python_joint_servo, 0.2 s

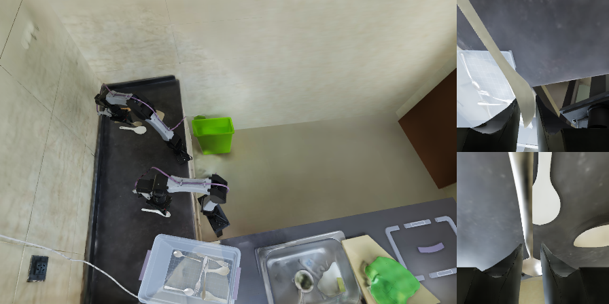R joints -53 116 99 -75 0 -15, 200 -513 89, -2 1 -100, -62 -79 0, 19. L joints -34 73 72 -74 -18 21, 216 164 183, 38 13 -92, -71 -59 -37, 16. Camera 81 564 1363, -23 -40 -89, -87 49 0
right.servo_j([-0.926, 2.017, 1.728, -1.302, 0.009, -0.262])
right.gripper.move(0.019)
left.servo_j([-0.585, 1.273, 1.259, -1.295, -0.318, 0.360])
left.gripper.move(0.016)

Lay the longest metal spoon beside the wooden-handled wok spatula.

right.servo_j([-0.992, 2.125, 1.865, -1.328, 0.010, -0.304])
right.gripper.move(0.000)
left.servo_j([-0.641, 1.374, 1.179, -1.194, -0.337, 0.276])
left.gripper.move(0.000)
